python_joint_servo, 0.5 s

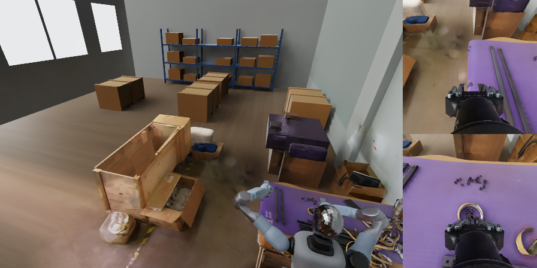R joints -125 -61 71 89 147 -11 32, 666 -162 14, 57 4 -82, 8 -100 0, 10. L joints -66 -34 102 -98 -139 31 -39, 623 311 115, 57 -1 -82, 1 -100 1, 42. Camera -922 442 1565, 84 27 -47, 31 -95 0
right.servo_j([-2.187, -1.073, 1.231, 1.560, 2.563, -0.191, 0.558])
right.gripper.move(0.010)
left.servo_j([-1.147, -0.587, 1.780, -1.713, -2.426, 0.535, -0.673])
left.gripper.move(0.042)

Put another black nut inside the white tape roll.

right.servo_j([-2.200, -1.064, 1.248, 1.555, 2.551, -0.195, 0.565])
right.gripper.move(0.000)
